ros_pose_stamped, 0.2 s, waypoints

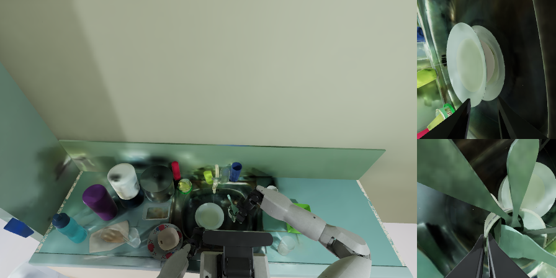R 489 -113 147, -10 32 -94, 56 80 21, 5. L 434 105 21, 70 -30 -65, -61 23 -76, 33. Camera -46 69 1305, 70 1 -71, 2 -100 1
right_pose: {position: {x: 0.4887, y: -0.1130, z: 0.1473}, orientation: {x: -0.282, y: -0.944, z: -0.141, w: 0.096}}
right_gripper: {position: 0.0050}
left_pose: {position: {x: 0.4338, y: 0.1049, z: 0.0205}, orientation: {x: -0.511, y: 0.750, z: -0.355, w: 0.223}}
left_gripper: {position: 0.0326}

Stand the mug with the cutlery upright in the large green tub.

right_pose: {position: {x: 0.4747, y: -0.1494, z: 0.1599}, orientation: {x: -0.345, y: -0.924, z: -0.135, w: 0.090}}
right_gripper: {position: 0.0000}
left_pose: {position: {x: 0.4160, y: 0.1296, z: 0.0423}, orientation: {x: -0.564, y: 0.713, z: -0.366, w: 0.202}}
left_gripper: {position: 0.0402}
